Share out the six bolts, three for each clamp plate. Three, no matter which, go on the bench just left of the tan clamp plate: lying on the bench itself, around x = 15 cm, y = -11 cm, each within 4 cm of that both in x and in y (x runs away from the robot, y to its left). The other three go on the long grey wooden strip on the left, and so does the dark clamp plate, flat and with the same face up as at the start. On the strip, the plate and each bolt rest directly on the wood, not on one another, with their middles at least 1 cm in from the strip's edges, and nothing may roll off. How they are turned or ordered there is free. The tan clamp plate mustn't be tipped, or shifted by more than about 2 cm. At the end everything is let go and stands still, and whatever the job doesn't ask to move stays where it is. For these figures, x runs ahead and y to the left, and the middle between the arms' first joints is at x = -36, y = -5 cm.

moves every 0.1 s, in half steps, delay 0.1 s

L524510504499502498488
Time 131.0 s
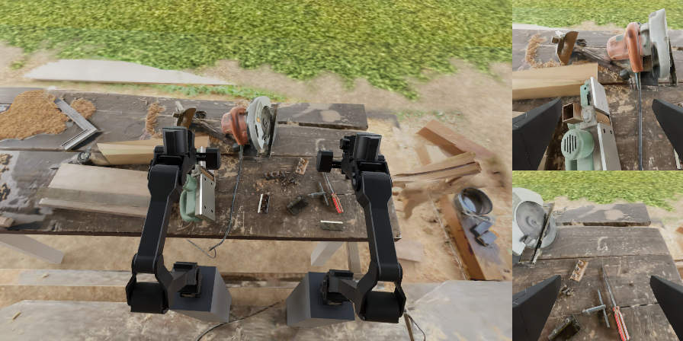C558 R568674372504564577600502493086 L453673375503564577600501496086

L545520508499502498488
L587544513490514500500
L612558516484524502500
L628570516477538503500
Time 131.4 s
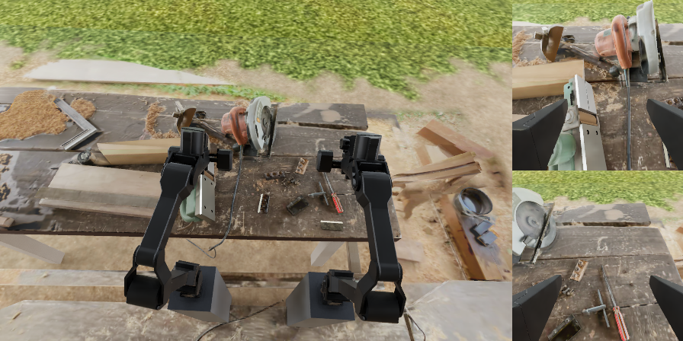C558 R568674372504564577600502493086 L465679377508567574599500489075

L626572518472544507500
L620578520470550511500
L616586518470554514500
L603600521473550514500
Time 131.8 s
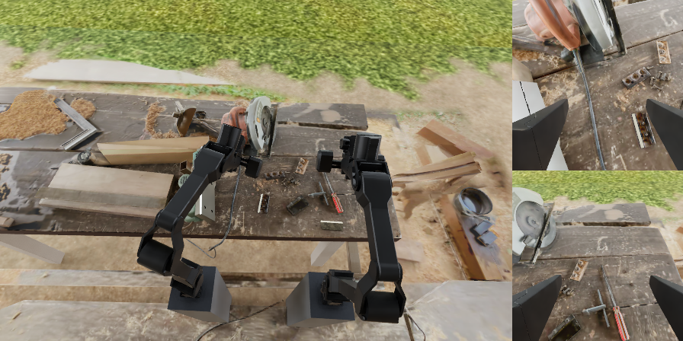C558 R568675372504564577600502493086 L491695380524581554591500459074

L596606518476546514500
L576606519483532514500
L562602517489524509500
L536576513494512505500
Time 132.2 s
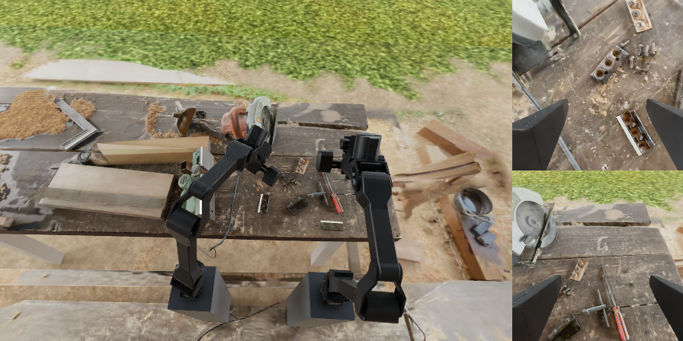C558 R568675372504564577600502493086 L507714383529589534577499436074

L520548510
L508520504
L503508500
L500500500
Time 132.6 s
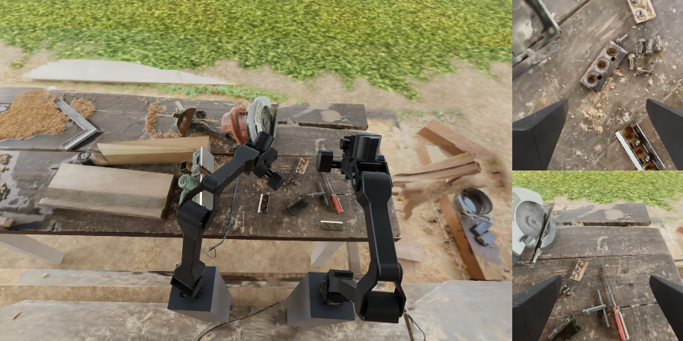C558 R568675372504564577600502493086 L512725385529591530573499432074

hold
hold
hold
hold
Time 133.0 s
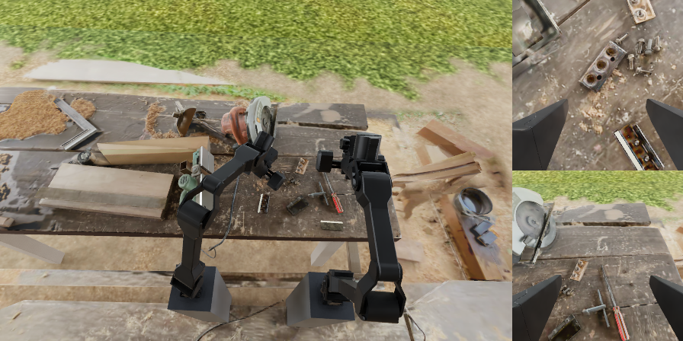C558 R568675372504564577600502493086 L512725385529591530573499432074

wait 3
R539494485
R579490471499500496500
R559492479 L513506497498484501460
R515494493 L531512494497470502460
R497496500 L536516494495448504474
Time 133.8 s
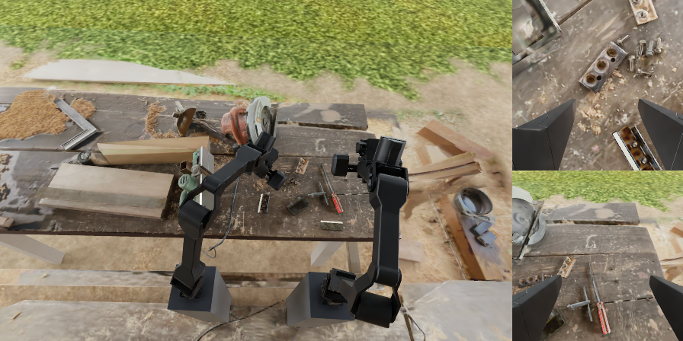C558 R579673368505564576600500493086 L514726385527591531578499437048

L532516495494434505495
L528514493491426505508
L526516495490426503500
L526516495490426500500
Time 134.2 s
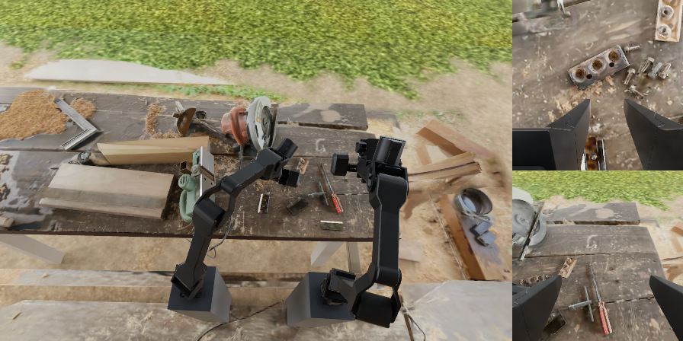C558 R579673368505564576600501492086 L521729383508594534597500477031

L526518495490426500500
L538530493492440499500
L549540494494454499500
L540544499497478500500
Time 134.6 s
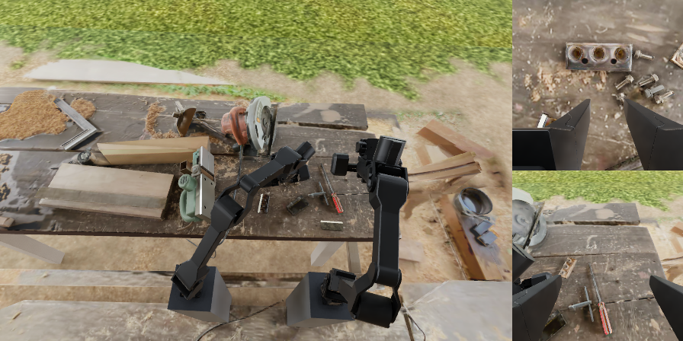C558 R579673368505564576600501492086 L527734382492595529597501523031

L521542504500494500500
L505530506
L501520504
L500508503500500500469
